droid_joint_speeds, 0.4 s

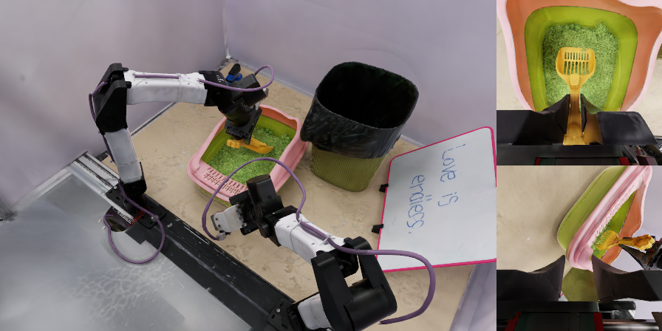R joints 63 72 34 -6 -2 -93, 187 -10 94, 30 65 -70, 28 64 71, 52. L joints -34 91 76 -49 -18 -38, 319 132 141, 51 3 -86, 14 -99 5, 22. Camera -272 -337 938, 50 39 -78, 61 -79 0

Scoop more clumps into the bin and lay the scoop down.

[0.00, 0.00, 0.00, 0.00, 0.00, 0.00, 0.49, 0.00, 0.00, -0.01, 0.01, 0.01, 0.01, 1.00]
